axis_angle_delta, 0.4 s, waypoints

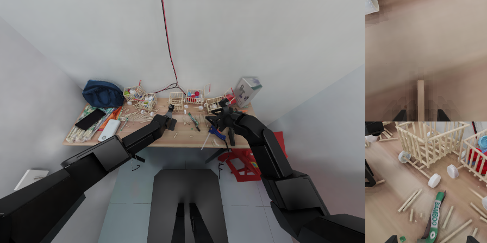R 495 -112 179, 61 61 -50, 71 -71 1, 46. L 530 104 27, 40 -14 -91, -34 -94 -1, 21. Base. Camera 218 27 608, 49 0 -87, -1 -100 0

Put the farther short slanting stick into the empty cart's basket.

right position: 0.0 0.0 0.0; rotation: -0.50 0.40 -0.77 0.1; gripper: 4.6
left position: 0.2 0.2 0.0; rotation: -0.45 0.02 0.89 0.6; gripper: 2.3
base: 0.0 0.0 0.0
